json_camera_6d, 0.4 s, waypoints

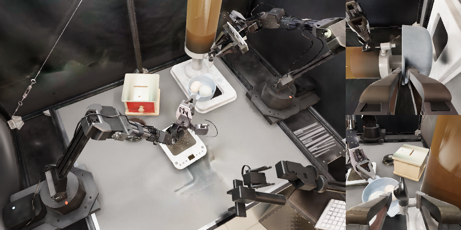R 174 -258 1067, -83 54 16, -41 -77 50, 37. L 86 -72 1075, 47 -73 50, -2 55 83, 4. Camera 977, 1 -55 -84
{"right": {"position": [0.174, -0.258, 1.067], "rotation": [-0.390, -0.346, -0.853, -0.406, -0.767, 0.497], "gripper": 0.037}, "left": {"position": [0.086, -0.072, 1.075], "rotation": [0.883, 0.402, -0.243, -0.023, 0.553, 0.833], "gripper": 0.004}}

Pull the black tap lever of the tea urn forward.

{"right": {"position": [0.161, -0.249, 1.063], "rotation": [-0.394, -0.358, -0.846, -0.403, -0.760, 0.510], "gripper": 0.036}, "left": {"position": [0.110, -0.106, 1.097], "rotation": [0.881, 0.402, -0.252, -0.011, 0.549, 0.836], "gripper": 0.000}}
